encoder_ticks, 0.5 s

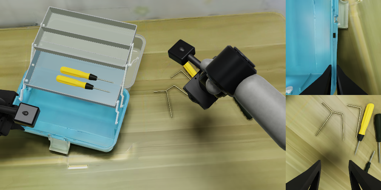R joints -36 30 -38 -99 15 81 -31, 499 -131 125, 16 14 -98, 70 -72 1, 40. L joints -36 52 -43 -73 -10 -19 -71, 451 291 71, -11 -32 -94, -96 29 1, 7. Camera 183 11 879, 38 -2 -92, -4 -100 0
1644,2385,1611,922,2218,2967,1695,40,1637,2643,1561,1222,1930,1834,1240,7

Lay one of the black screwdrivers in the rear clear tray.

1656,2458,1642,929,2241,2965,1689,41,1637,2643,1561,1222,1930,1834,1240,0
